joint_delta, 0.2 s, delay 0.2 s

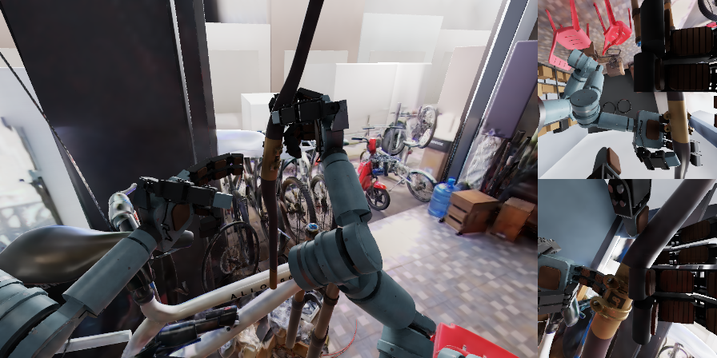R joints 150 -113 42 91 -62 -77 -57, 472 -136 1619, 32 95 -1, -95 32 0, 23, tips -68 -79 101, -75 -114 113, -52 -123 110, -14 -81 61, 5 -92 53. L joints -137 -89 -50 114 0 -53 72, 401 -45 1495, -48 -87 -6, 86 -46 -21, 144, tips -81 48 121, -117 209 88, -91 219 86, -12 82 59, 8 91 52. Torso joints 371. Base. Head -15 25. Camera 43 -13 1697, 87 -23 -44, -26 -96 -1

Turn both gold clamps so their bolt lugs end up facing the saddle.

R500500500500500500500477t500501501i500500500m500501500r500500500l500500500 L488497490555473402506501t501501500i500500500r500500500l500500500 E500500
